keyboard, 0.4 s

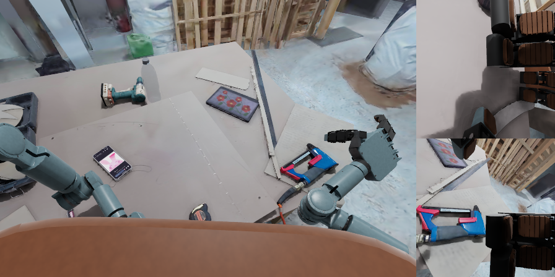R 455 481 389, -21 74 64, -97 -8 -23, 145, tips -79 -43 124, -125 -204 92, -100 -217 86, -14 -82 61, 5 -92 53. L -163 672 68, 9 99 11, 88 -3 -47, 58, tips -75 72 109, -82 139 115, -59 152 113, -12 82 61, 8 92 53. Base. Camera 688, 2 79 61, 100 -3 0

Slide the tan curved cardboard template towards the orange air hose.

L> a2 r1 s6 e5 z2
